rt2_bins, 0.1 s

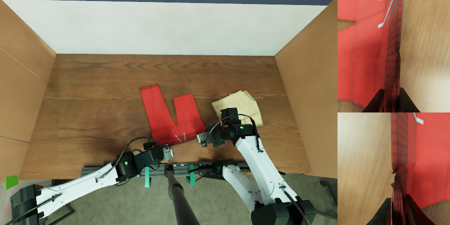R 170 -188 93, 10 29 -95, 96 23 17, 13. L 113 46 90, 37 -44 -82, -93 -21 -31, 12. Camera 65 30 785, 32 -4 -95, -3 -100 4

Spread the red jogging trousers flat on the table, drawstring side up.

0 130 129 131 129 125 128 255 131 128 131 128 124 128 255
